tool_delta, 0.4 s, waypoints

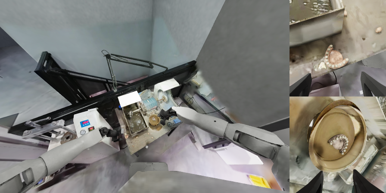R 157 808 385, -46 87 17, -80 -49 36, 39. L -211 870 217, 57 82 7, 12 0 -99, 68. Base. Camera 935, 0 78 63, 100 -1 0

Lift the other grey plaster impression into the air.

R498490478496502502501 L500500500500500500501 B500500500
